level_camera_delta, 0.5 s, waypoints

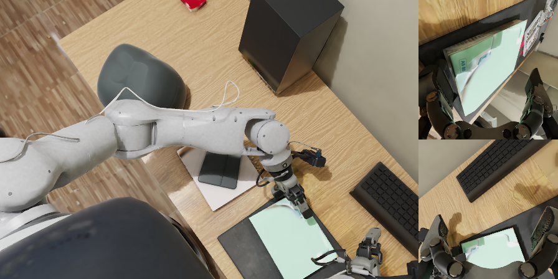R 377 772 -49, 70 62 36, 18 34 -92, 120. L 235 917 70, 41 64 -64, 35 -77 -54, 100. Camera 974, 0 96 27, 100 0 0

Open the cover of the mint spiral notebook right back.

R500500500500500500501 L502487493500500500501
